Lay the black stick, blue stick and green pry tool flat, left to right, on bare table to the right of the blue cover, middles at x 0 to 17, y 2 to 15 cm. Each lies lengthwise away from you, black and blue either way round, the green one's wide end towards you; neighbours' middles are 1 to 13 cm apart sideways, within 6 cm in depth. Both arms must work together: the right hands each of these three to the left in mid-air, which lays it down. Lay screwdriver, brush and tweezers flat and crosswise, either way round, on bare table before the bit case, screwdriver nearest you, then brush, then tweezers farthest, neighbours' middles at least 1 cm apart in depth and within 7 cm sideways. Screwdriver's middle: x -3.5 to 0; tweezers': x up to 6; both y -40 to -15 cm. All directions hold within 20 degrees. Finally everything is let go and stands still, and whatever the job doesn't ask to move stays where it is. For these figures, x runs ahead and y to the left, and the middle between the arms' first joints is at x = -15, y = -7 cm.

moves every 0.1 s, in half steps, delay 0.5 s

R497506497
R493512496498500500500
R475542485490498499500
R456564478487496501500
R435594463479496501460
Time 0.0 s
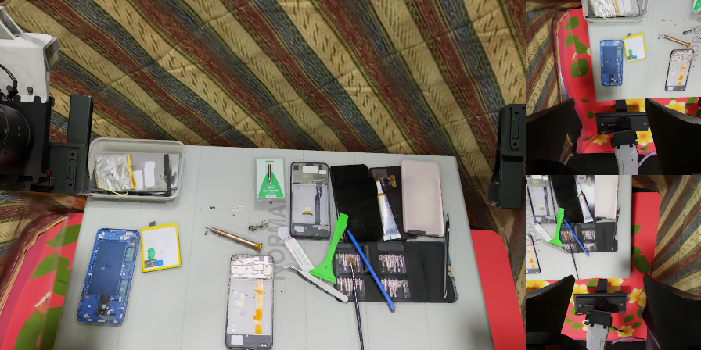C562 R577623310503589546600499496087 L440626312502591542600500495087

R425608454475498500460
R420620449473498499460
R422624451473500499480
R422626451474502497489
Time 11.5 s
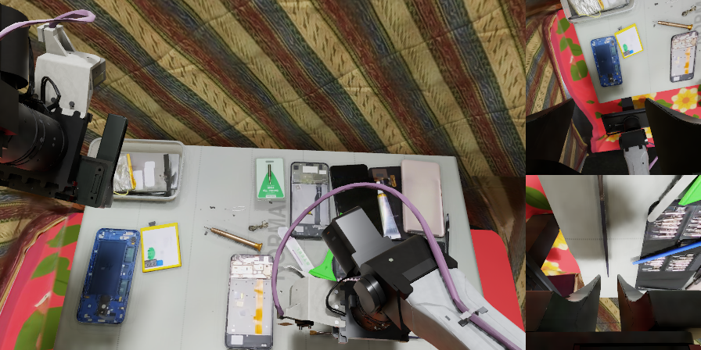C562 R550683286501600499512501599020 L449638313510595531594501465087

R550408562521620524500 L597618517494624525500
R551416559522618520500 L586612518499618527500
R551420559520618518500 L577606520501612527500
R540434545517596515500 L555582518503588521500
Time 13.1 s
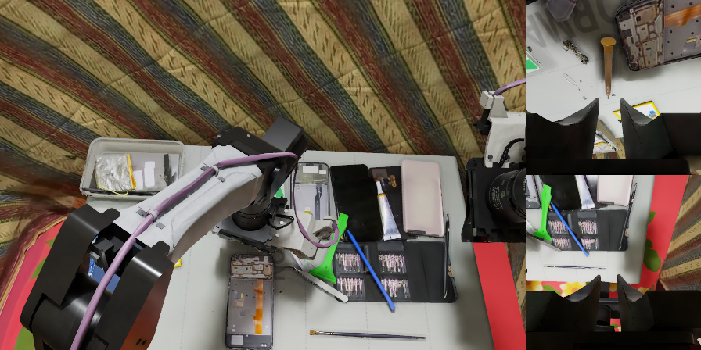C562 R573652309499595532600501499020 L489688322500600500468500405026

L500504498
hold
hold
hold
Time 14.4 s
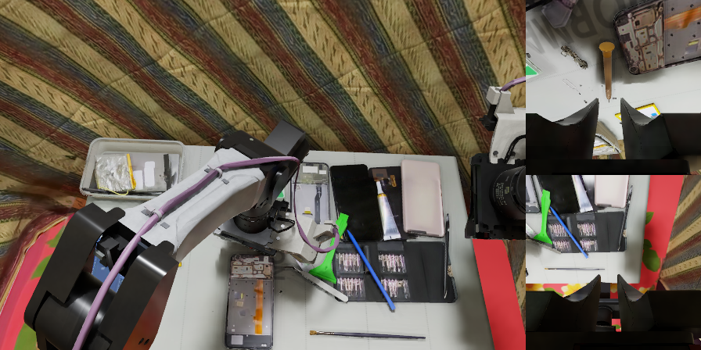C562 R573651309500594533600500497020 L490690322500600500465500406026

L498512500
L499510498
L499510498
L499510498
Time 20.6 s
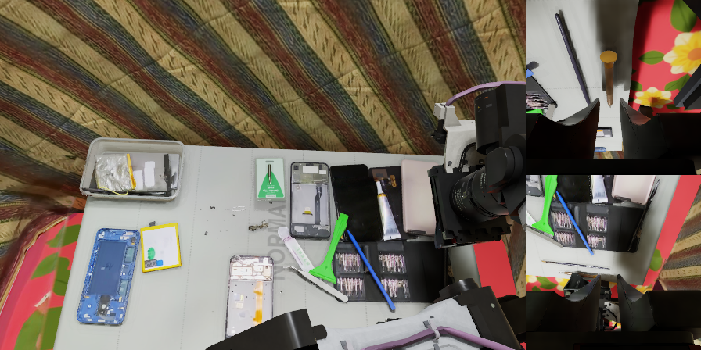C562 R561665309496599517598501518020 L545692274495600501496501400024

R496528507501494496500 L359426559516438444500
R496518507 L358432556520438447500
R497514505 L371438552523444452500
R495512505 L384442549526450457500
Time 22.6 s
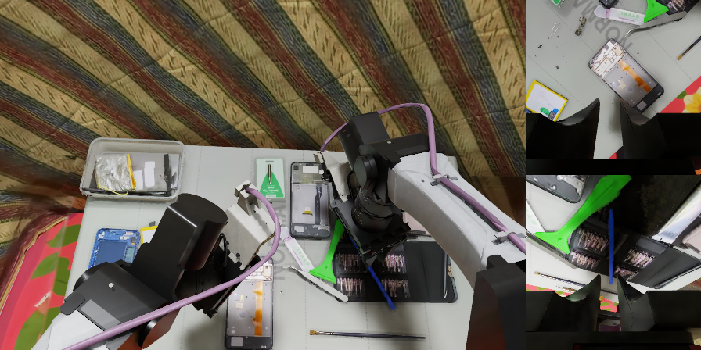C562 R546687310501600498589500545020 L490671298545578544569501428024

R499502504500500500505
R498504508500502500505
R498516510
R498524514
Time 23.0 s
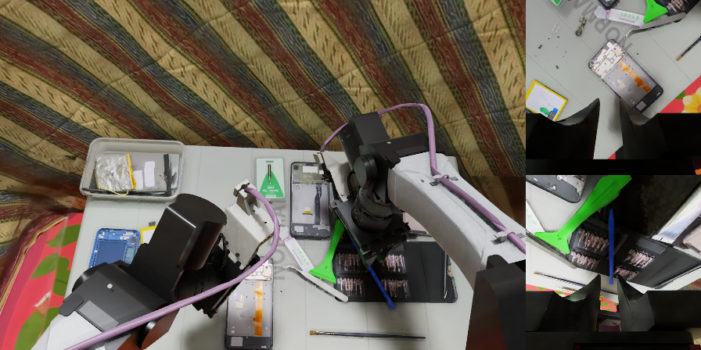C562 R546687310501600498589500545020 L490670298545578544569501428024

R500530508
R502536500
R503532497
R503526497
R502514499
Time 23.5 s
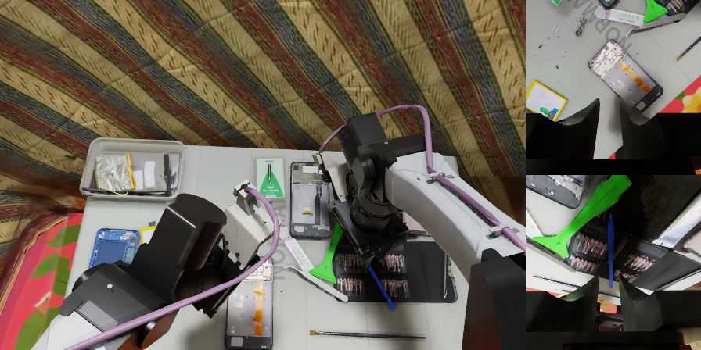C562 R546690312501600499589500545025 L490670298545578544569501428024

R500504500
R500500500
hold
hold
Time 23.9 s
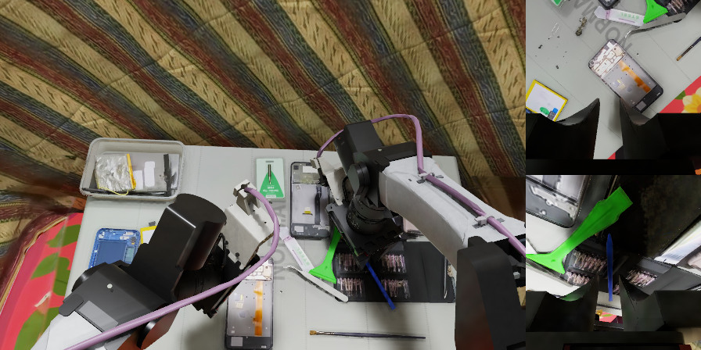C562 R546696312501600498589500545025 L490670298545578544569501428024

hold
R502502500
R502504500
R502502500500502500475
R502502500500502500475
R504504501500502500484
R504508501
R502508500
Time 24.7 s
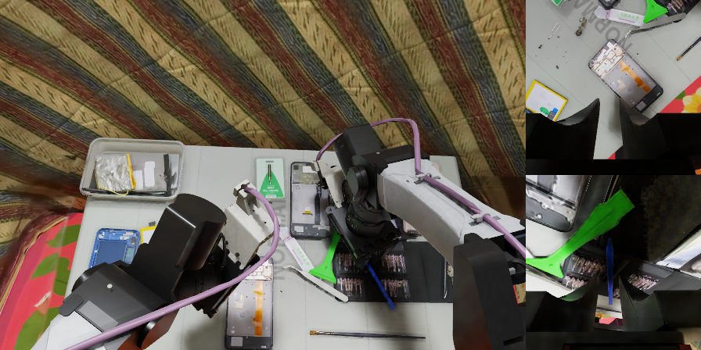C562 R546697311501600498589500545025 L490670298545578544569501428024

R502508500
R500490502
R499472504
R498444508
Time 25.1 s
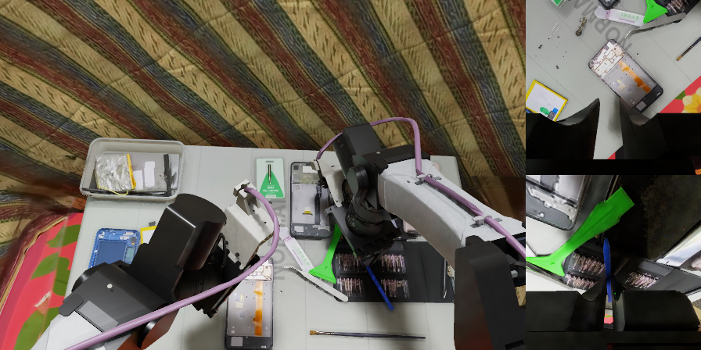C562 R546696311501600498590500544005 L490670298545578544569501428024

R497418514
R485424525508514502496
R477438527510526502496
R454446525504562499496
R434452524500590500496
R415460526498612500496
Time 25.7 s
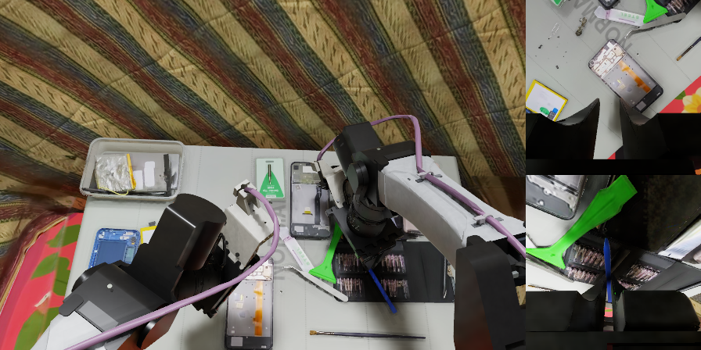C562 R546692310503600493590501544005 L490670298545578544569501428024

R408464520494626500496
R402462520493634504496 L505500503500500502514
R399460524494636507496 L509500504498500501514
R410460522494622509496 L544498520495500505508
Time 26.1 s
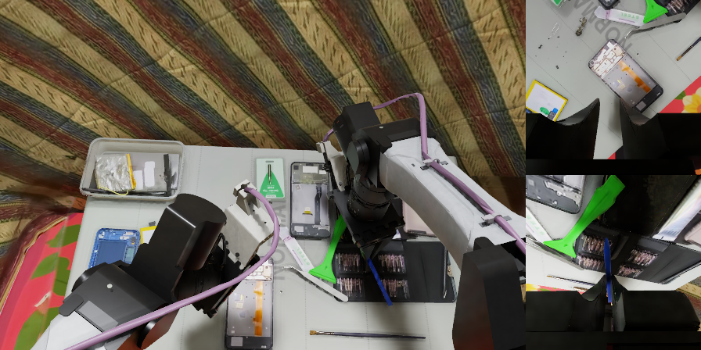C562 R542685313503600493597499525005 L490670298545578544569501428024

R421462519494606509496 L575498536492500508500
R445470515496574507496 L578512541494500507500
R462474511497548505496 L562526539497496505500
R477476509499526504496 L540534531499494504500
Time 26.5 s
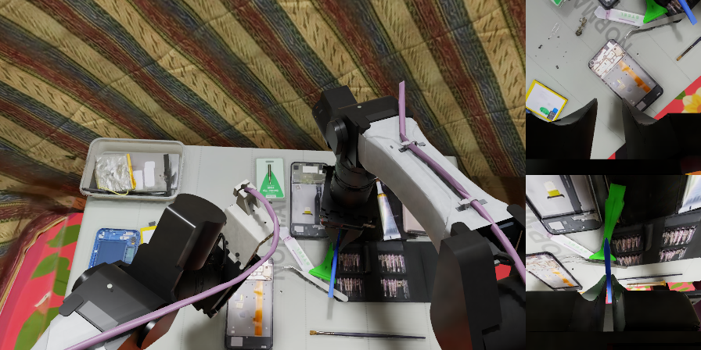C562 R529682315499599489594497466005 L490670298545578544569501428038

R483476508501514504496 L532536527
R486478505501508504496 L520524518
R486478505503506505496 L512516509
R490482506 L509510504
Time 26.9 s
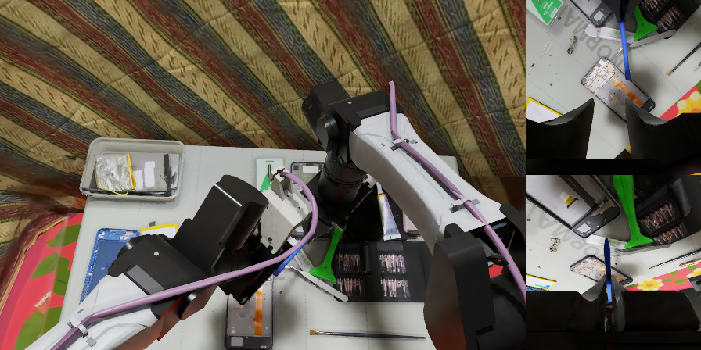C562 R521681316493599488572497431005 L501672303543581540568500427038

R493486502 L509508504
R498488501 L509510504
R500490500 L509508504
R500492500 L505506503
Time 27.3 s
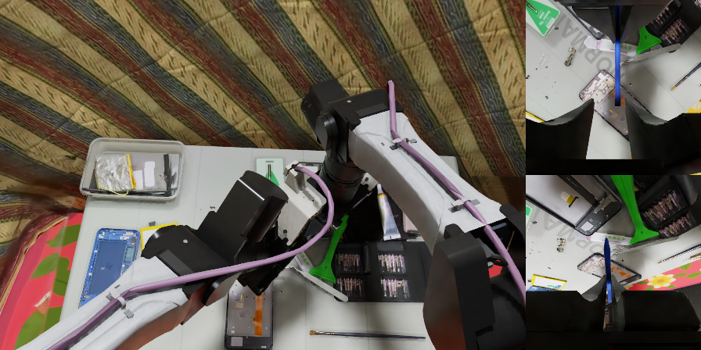C562 R519679317491599488568497427005 L504676306543581540569500428038

R500492500 L505500503
R500492500 L503496505
R500492500 L503496503
R500492500
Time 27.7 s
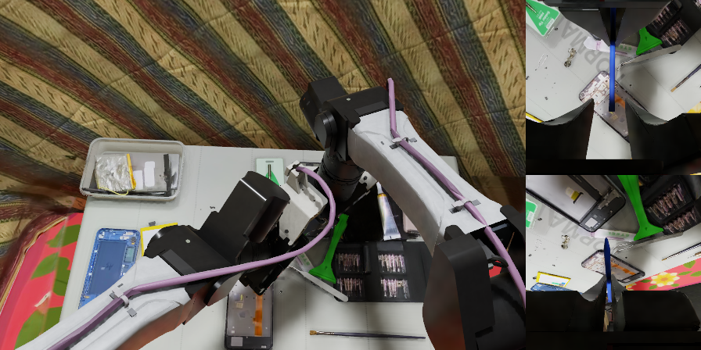C562 R519679317490599488568498426005 L505677306542581540569500428038

R500494500
R500494500
hold
hold
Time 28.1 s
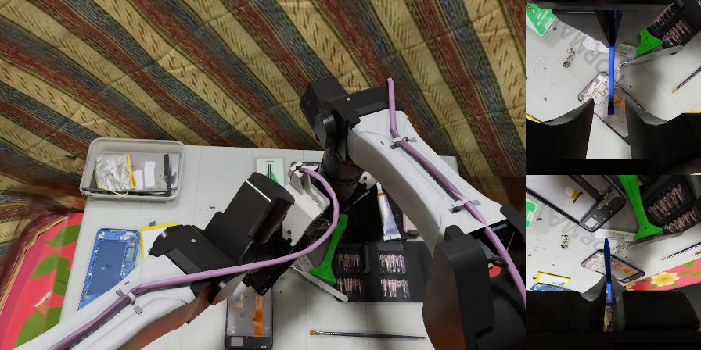C562 R518679317490599488568498426005 L505677306541581541569501428038

hold
hold
L502500500500502500462
L504502499502502500462
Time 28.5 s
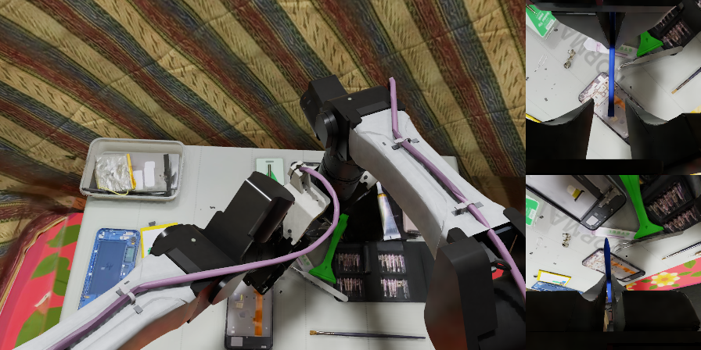C562 R518678317490599489568499426005 L505677306541581541569501428038

L504502499502502500482
L502502500502500500495
L502502500500500500495
L502502500500500500495
hold
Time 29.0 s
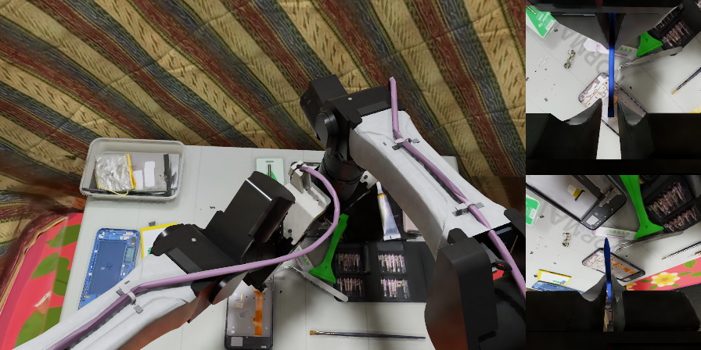C562 R518678317490599490567499426005 L505677306542581541569501428006

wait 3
R500500498498500500519
R499500498498500500519
R498500500500500500514
R499502504
R501502504
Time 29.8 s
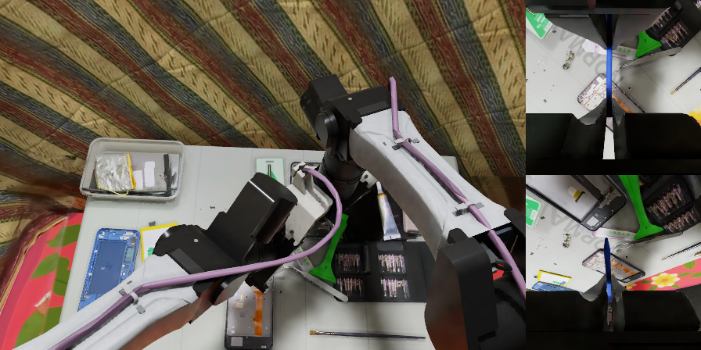C562 R519678317490599490568499426005 L506677306542581541569501428006

R501502504
R503500503
R503498505
R510486511 L489502495500496500495
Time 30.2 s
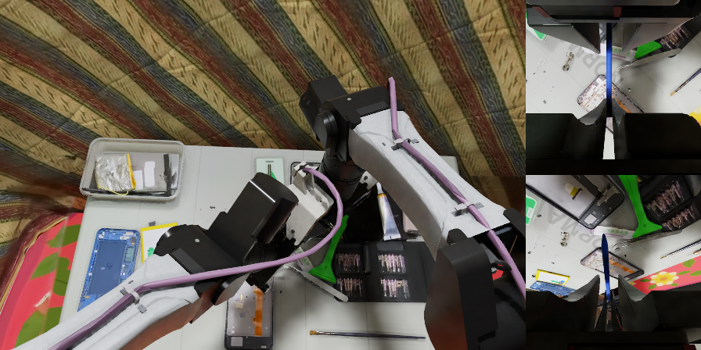C562 R518678316490599489568498427023 L506677307542581541569501428006

R514476518 L480504491502490500495
R526480527502492499500 L437520465505464497495
R535492532503486497500 L392536439505440495495
R563528543506460491500 L358548418507420496495
R586564553510438484500 L351550422510408494495
R596590552511426480510 L364560434510414494495
R597596550511424480510 L378570446509420496495
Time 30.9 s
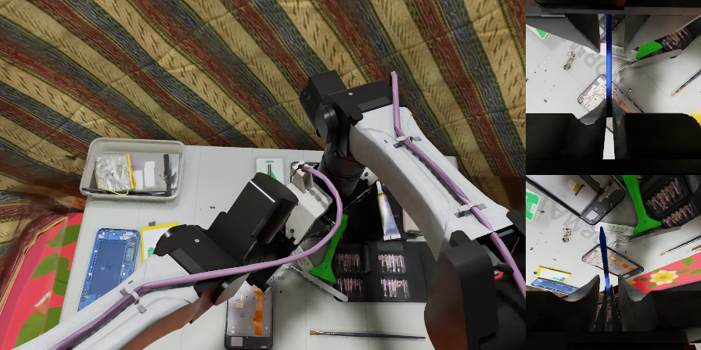C562 R519673317490599490569500427023 L504677306540580544573502431006

R573582523504444485506 L417574468506446501495
R551576501493464486500 L448574485503466503495
R532562490490482489500 L470556494501482502495
R523552491490490491500 L476546490497490505495
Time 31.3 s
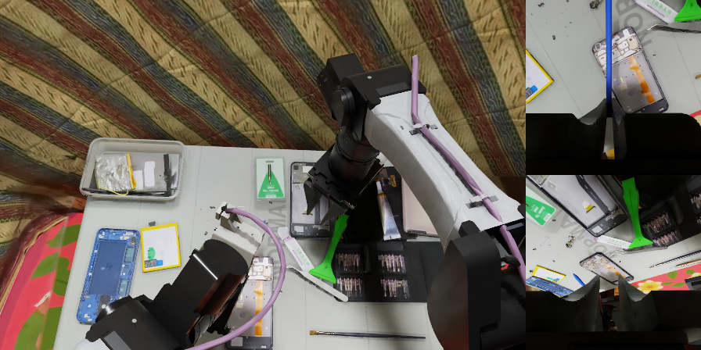C562 R527676326493600497583504444027 L483683292522576561593501464006

R521544491490496491500 L480532489497494505495
R520540493492498492500 L480528489497496505495
R518540492491498494500 L480524489497496505495
R518540492491498494500 L482524489496498507495
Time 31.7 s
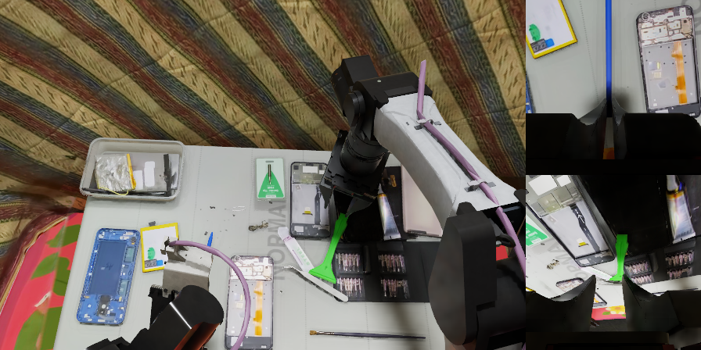C562 R534683330497600501593503464033 L475692289510573567599500485006

R517538492491500494500 L482524489499498506495
R517532492491500494500 L482522489499498506495
R511518497495500497500 L485516492
R506506500 L493506496
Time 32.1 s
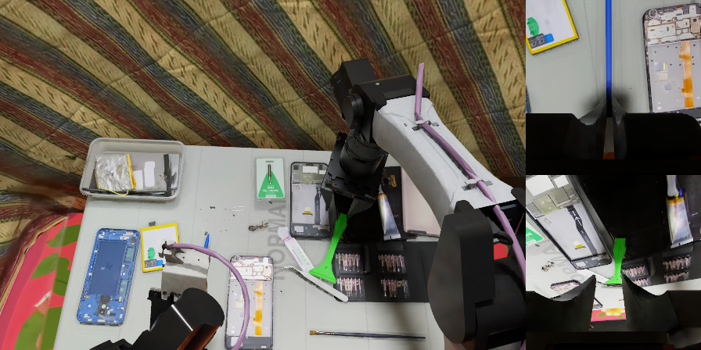C562 R534684330498600501594503465033 L475693289510574567599500486006

L496502499
hold
hold
hold
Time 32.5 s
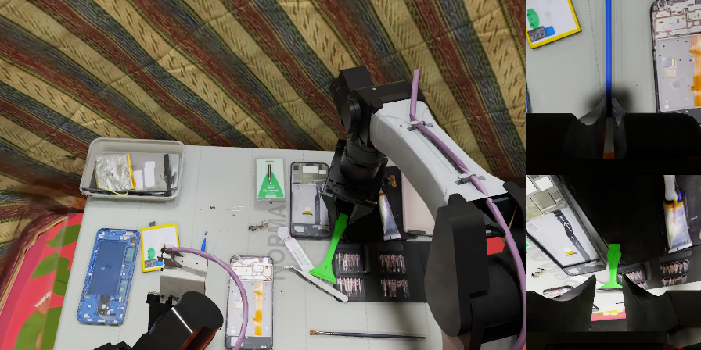C562 R536688329500600497594499466033 L473695288507575566599502487006

R504502501500502500495 L499502498500500502514
R506504501500504500495 L499502498500500502514
R510516502 L505484503498500501511
R512526503500506500500 L511468507
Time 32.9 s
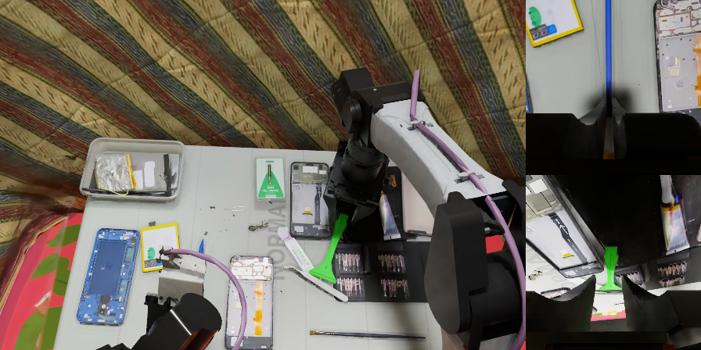C562 R537688329500600497594499466033 L473695288507574567599502487006

R508536500 L514436510
R503542497 L523404516
R500536494 L528402522507502489500
R500528494 L528418522509500488500
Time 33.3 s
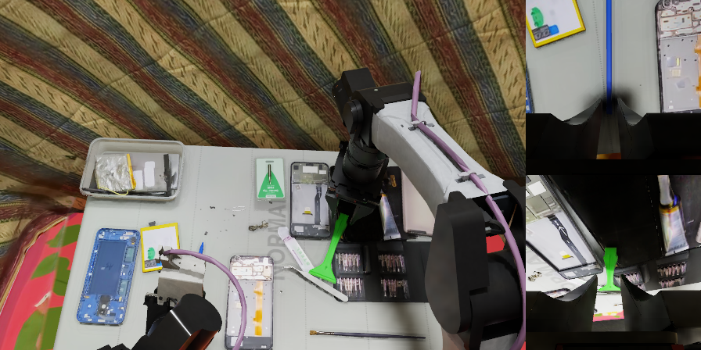C562 R538689329500600498594499465028 L472695288506574567599503488019

R499516498 L519448513506500491500
R498508500 L516464510504500493500
R498506500 L514470510503502495500
R498506500 L514470510503502495500
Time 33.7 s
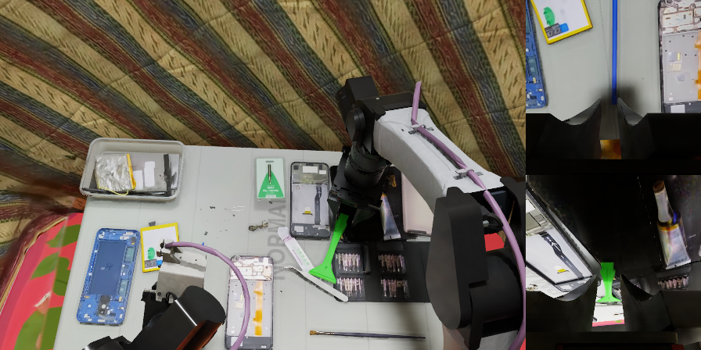C562 R539695329500600498593499464028 L472687288504576565599506488019

R499504498 L514470510504502493500
R499504498 L514470510504502493500
R498504500 L513476507503502495500
R499504498 L507488504
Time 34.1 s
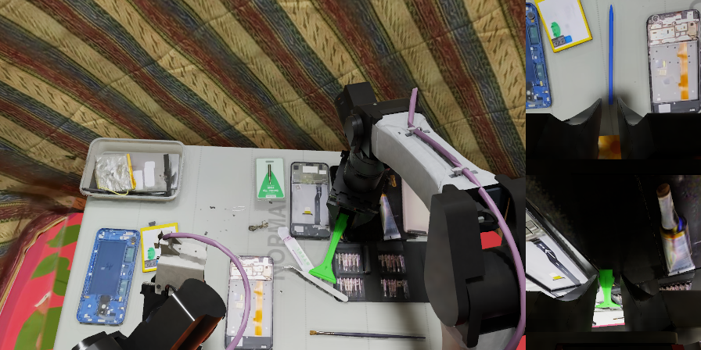C562 R539697329500600498593499464028 L473685288504576565599505488019

R499504498 L504496501
R499504498
R499504498
R499504498
R500504498
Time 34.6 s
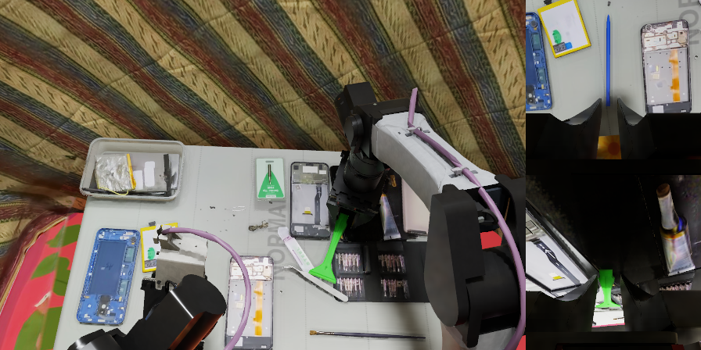C562 R539697329500600498593499464028 L474681290506574567599503488019

R500504498
R500504498
R498504500500500500472
R499504498500500500472
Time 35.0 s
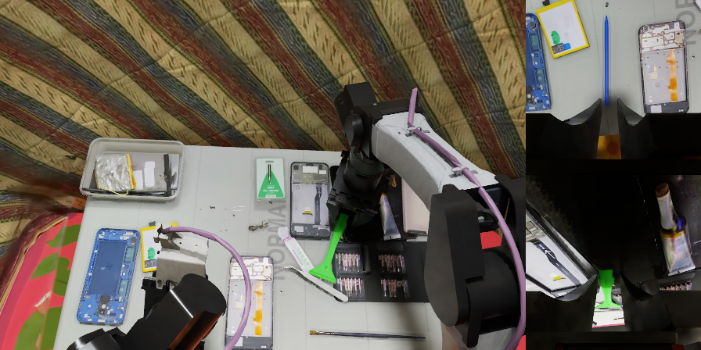C562 R539697329501600498593499463028 L475681289507574566599502487019

R500504498498500500482
R500504498498500500482
R500504498500500500482
R500486502 L500500500500500500523
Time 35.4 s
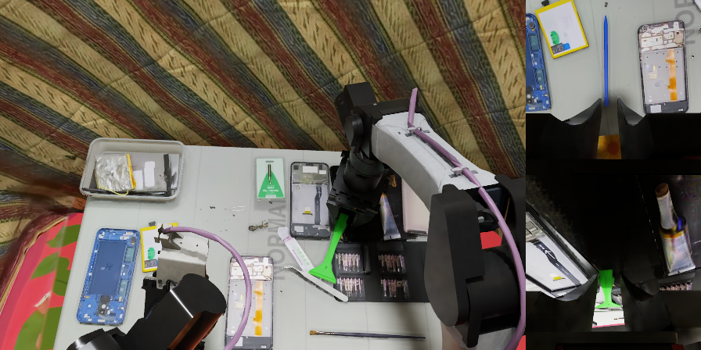C562 R539697329500600498593499463019 L475681289507574566599502487019

R499468504 L502500500500500500523
R499440506 L533490517500520500513
R497414514 L565478535500540500500
R456404501503524505490 L608464555498570500500
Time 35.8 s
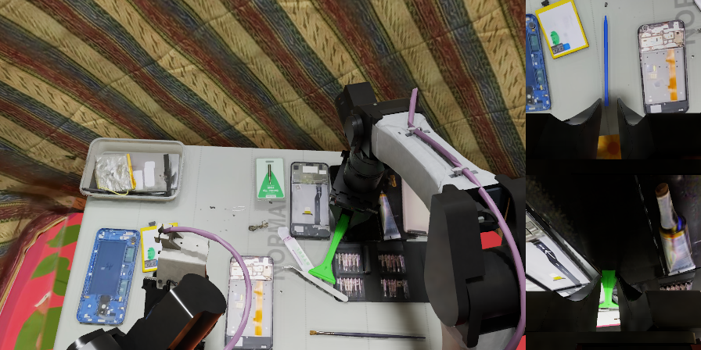C562 R539697329500600498593499463019 L475681289507574566599502487019

R420406475500548508490 L630458564497590503500
R385410450497568514490 L633464561497596503500
R362404442499578518490 L629472552497596503500
R397412457502564517490 L594498535498568501500
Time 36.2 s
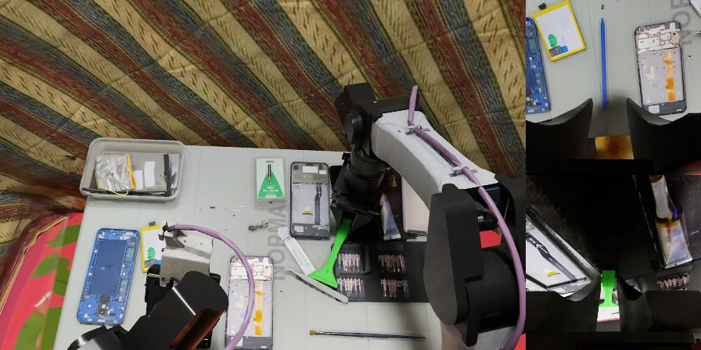C562 R539693327502600492593496463019 L479679292512574566598502480042

R440430476502544515490 L568520526500544498500
R473448493503526511490 L538534514500522498500
R489456495504514507490 L526534513498512500500
R492454498507506506490 L515524506498506500500
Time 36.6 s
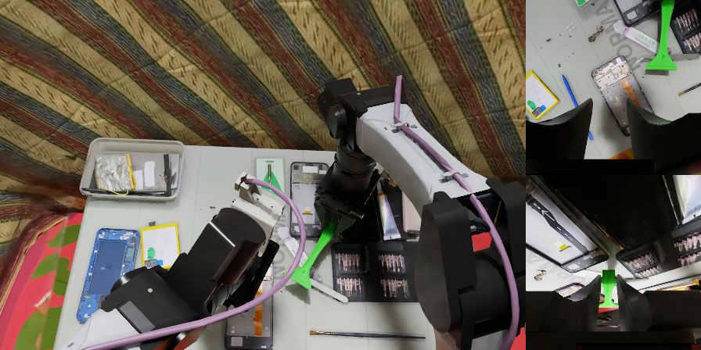C562 R526687320499599486581493441019 L499673305536576554582502442042

R495454497509502506490 L508516500
R497454497509500506490 L506506500
R496458499509500506490 L505506497
R496472499505500505490 L505506497
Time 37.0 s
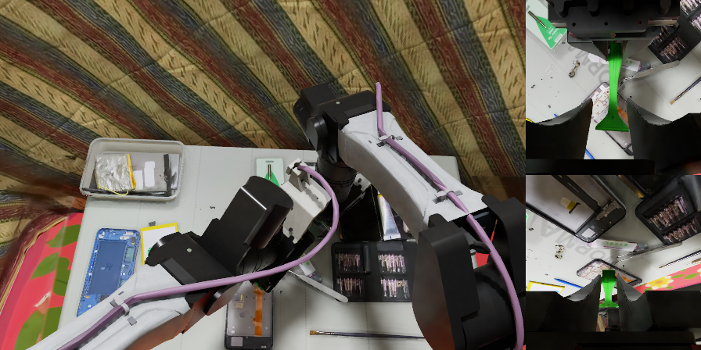C562 R519683317494599485569494428019 L508676309545576547570502429042

R498488501 L505506497
R498498501 L503508497
L499508496
L499508496
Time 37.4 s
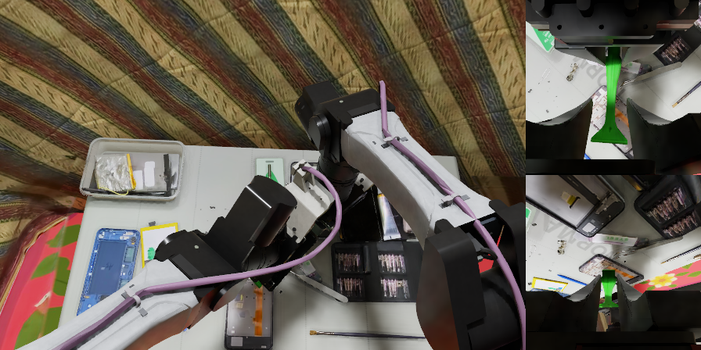C562 R518679316492599488568497427019 L508677310545576547570502429042

L497508497
L497508497
L497506497
L497506497
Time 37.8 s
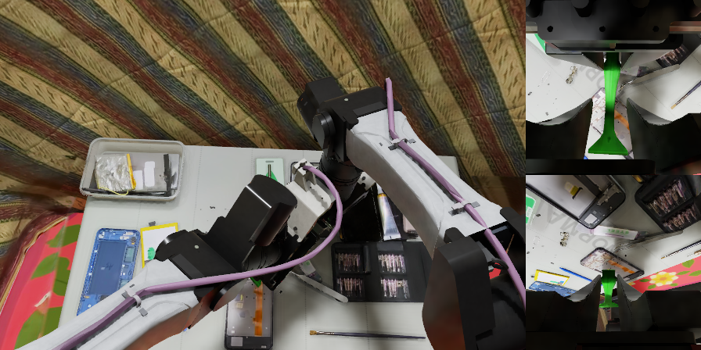C562 R518678316490599488568498427019 L509677310546575547570502428042

L497506497
L497506497
L497506497
L497506497
L499504498
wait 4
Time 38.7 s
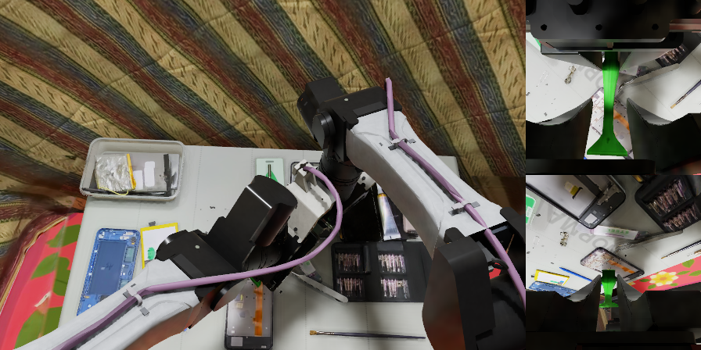C562 R518678316490599488568498427019 L509677309546576546569501428042

L498498501500500500460
L497498503500500500460
L498498501500500500479
L500498502500500498490
L500498502500500498490
L498498501498500500490
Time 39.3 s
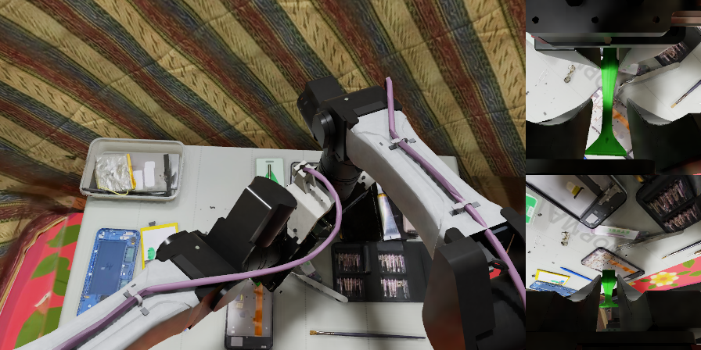C562 R518678316490599489568498427019 L509678309546576546569501428021

hold
hold
hold
hold
hold
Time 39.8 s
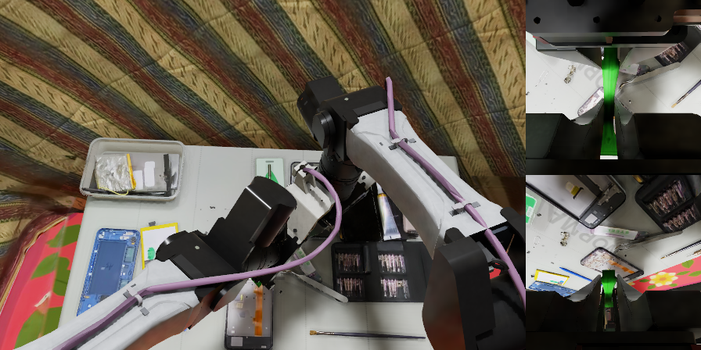C562 R518678316491599488569498427019 L509678309547576546569501428011

hold
hold
hold
hold
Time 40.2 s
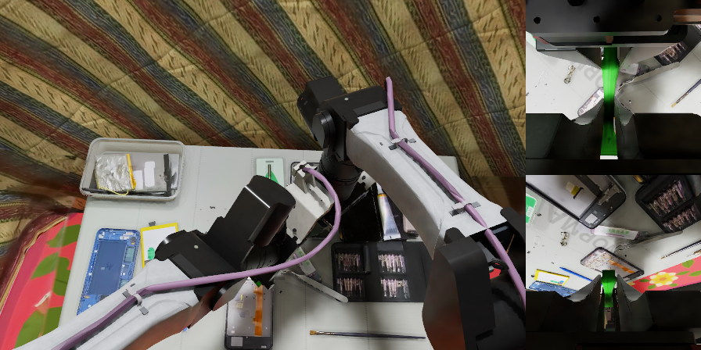C562 R518678316491599488569498427019 L509678309547576545569501427011

hold
hold
hold
R502500500500500498517
R502500500500500498517
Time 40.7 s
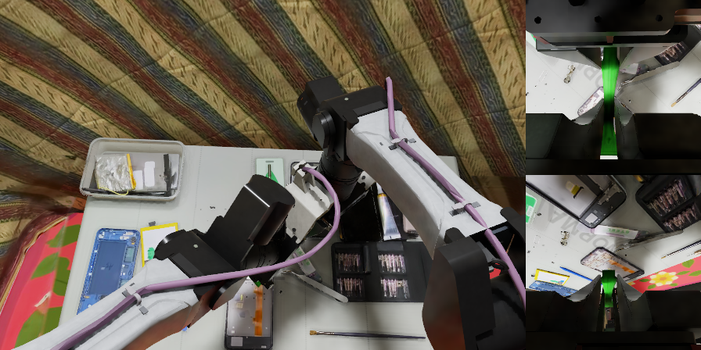C562 R518678316490599488569498427019 L509677309547576545568501427011

R501500502500500498514
L505494503
L505494503
L505494503
L505494503
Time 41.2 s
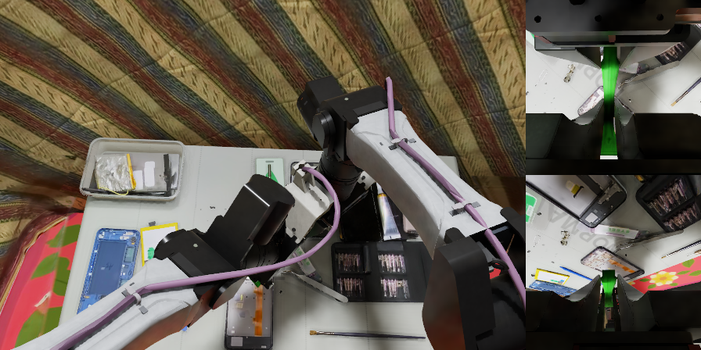C562 R518678316490599488569498427034 L508678309546577544569501427011

R504500499 L505494503
R509488506 L497498497505492497490
R515478512 L486502490505484497490
R522478518 L437522457505450497490
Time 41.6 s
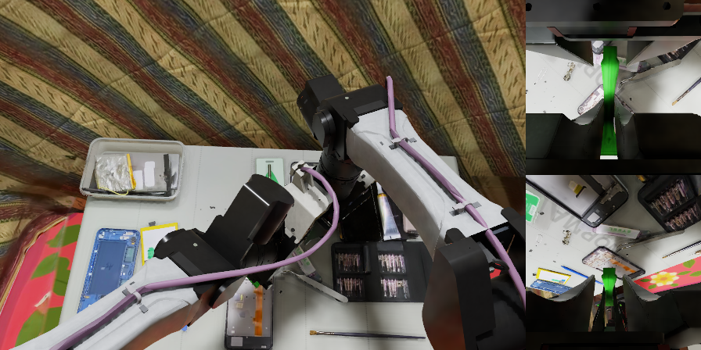C562 R518677317490599489569499427035 L508678309546577544569500427011

R529486516500496500500 L392544421505418495490
R559504505501484496500 L363556405509394496490
R587518498503472495500 L355558415514378495490
R631530488504456493489 L378566444513396497490
R660536479506446491489 L406568472516418496490
R675526479513436491494 L438560492513446497490
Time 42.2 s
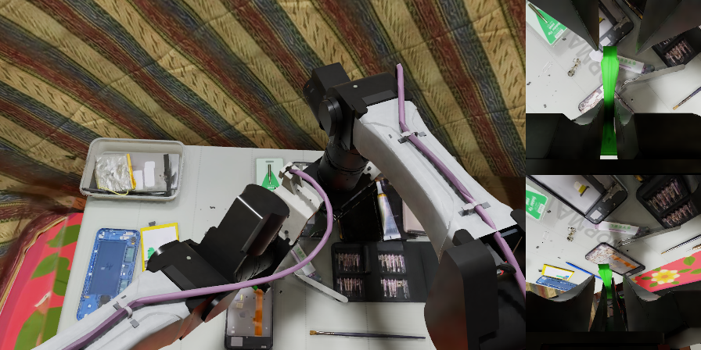C562 R520672319489599490567500426035 L502680304539574554581501441011

R677520477517430492500 L457552497508468500490
R676520475517426492500 L468540496505484505490
R674522473515426491500 L471530491502492507490
R643522475510434492500 L474522489500496508490
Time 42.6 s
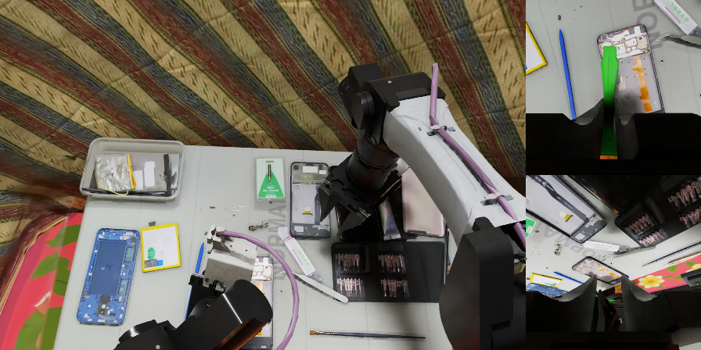C562 R537678319492599487575497434024 L486689291509571569599502484011

R611520477508442494500 L476520490500498508490
R563522481505456495500 L476520488500498508490
R529524483502470499500 L476520488499498510490
R510520484500480498500 L482514491500500508490
